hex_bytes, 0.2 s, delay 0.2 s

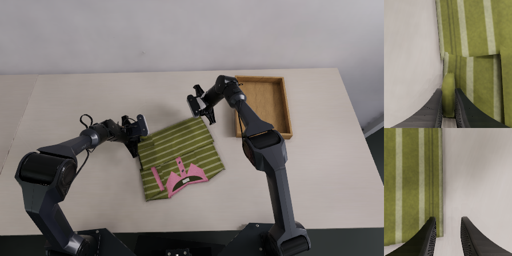R 4 841 508, -45 89 7, -38 -27 88, 26. L -220 869 402, 27 91 31, 32 21 -92, 12. Camera 887, -1 89 46, 100 1 0

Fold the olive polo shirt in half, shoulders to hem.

7E97DB846807804808BC9800800800800800800FFF
